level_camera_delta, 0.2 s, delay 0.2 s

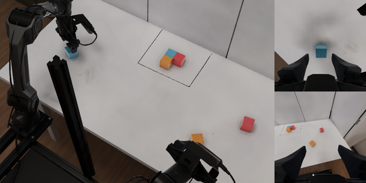R 192 1023 448, 57 53 62, 73 0 -68, 100. L -285 1206 1033, 0 100 -1, 54 0 -84, 73. Camera 1270, 0 84 55, 100 0 0

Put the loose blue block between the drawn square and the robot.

R500500500 L499527498498499500498
